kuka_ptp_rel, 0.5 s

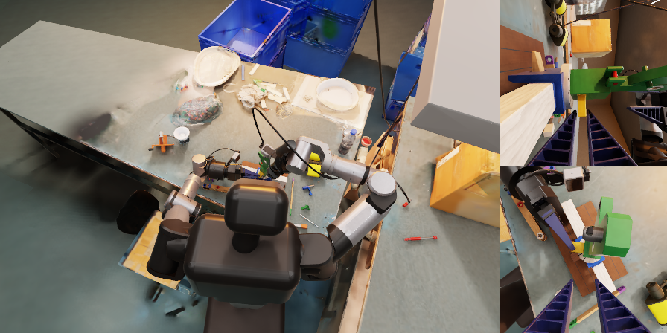R joints -93 -70 69 -118 -91 67 -70, 392 -85 186, 28 34 -90, 81 -59 3, 30. L joints -47 19 -13 -37 119 86 110, 409 -27 94, -1 -100 0, 0 0 100, 15. Camera -172 -22 1221, 49 3 -87, 8 -100 1

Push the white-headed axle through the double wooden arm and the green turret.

R: PTP_REL {A1 2.01, A2 1.09, A3 3.01, A4 -2.90, A5 0.57, A6 1.66, A7 -7.55}
R: GRIP(31.5)
L: PTP_REL {A1 -0.09, A2 3.35, A3 0.98, A4 2.87, A5 0.94, A6 4.34, A7 1.45}
L: GRIP(14.1)
